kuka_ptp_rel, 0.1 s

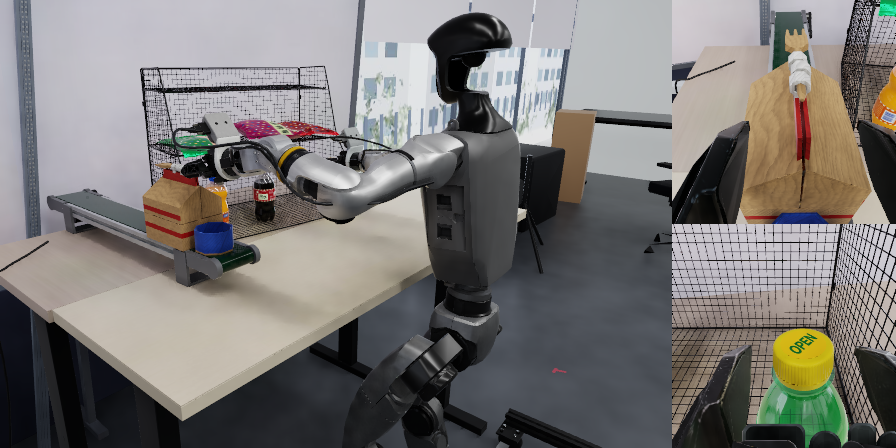R joints -49 -29 15 25 39 19 -24, 492 -209 149, 97 -18 -18, -19 -98 -1, 56. L joints -25 79 0 3 -79 32 4, 398 313 230, 96 -1 -26, -1 -100 -1, 55. Camera -401 902 443, 59 -75 -32, -78 -62 1

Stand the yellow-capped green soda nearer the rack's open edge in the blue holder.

R: GRIP(56.1)
L: PTP_REL {A1 0.95, A2 0.59, A3 1.09, A4 -0.36, A5 -0.59, A6 0.24, A7 -0.01}
L: GRIP(56.1)
